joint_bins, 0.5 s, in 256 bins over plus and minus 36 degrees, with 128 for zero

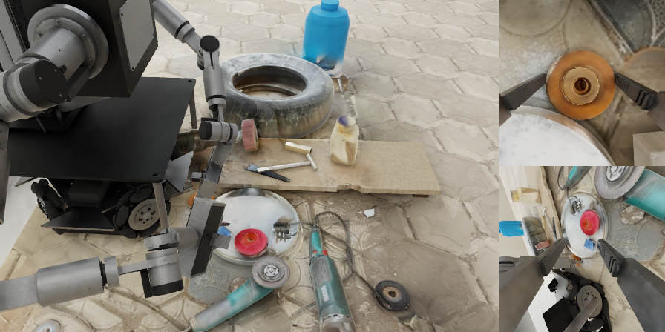R joints 112 -29 -126 -98 100 55 30, 310 -290 201, 25 67 -70, -24 -66 -71, 45. L joints 32 116 36 -40 -109 65 118, 189 9 14, -38 2 -93, 5 100 0, 91. Camera 418 -939 970, -5 76 -64, 100 7 0

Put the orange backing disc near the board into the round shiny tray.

128 128 128 128 128 128 128 126 126 127 127 124 128 128 126 251
